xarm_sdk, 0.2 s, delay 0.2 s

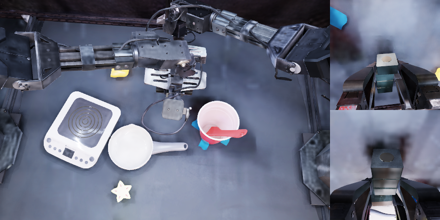R 218 -33 22, -42 -1 -91, 1 -100 1, 36. L 183 -27 34, 7 4 -100, 0 100 4, 36. Camera -173 -16 761, 38 1 -92, 6 -100 2
right.set_servo_cartesian([218.2, -32.6, 22.1, 179.4, 24.9, 0.1])
right.set_gripper_position(504)
left.set_servo_cartesian([183.1, -26.6, 33.5, 177.8, 4.0, 179.8])
left.set_gripper_position(505)

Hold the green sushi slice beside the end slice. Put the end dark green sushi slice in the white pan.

right.set_servo_cartesian([220.6, -34.3, 22.9, 179.4, 24.9, -0.5])
right.set_gripper_position(0)
left.set_servo_cartesian([153.7, -13.5, 97.3, 179.9, 4.8, 188.7])
left.set_gripper_position(0)
